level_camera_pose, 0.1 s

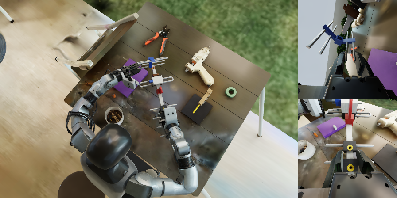R 59 1136 286, -27 56 79, 96 12 24, 30. L -54 1129 507, 85 18 50, -2 95 -31, 24. Camera 1237, -1 96 29, 100 1 0
R515784322473556579596512524030 L487782377585518550498595469024

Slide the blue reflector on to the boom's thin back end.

R515783322474555579596511524000 L488784375585518549498595468000
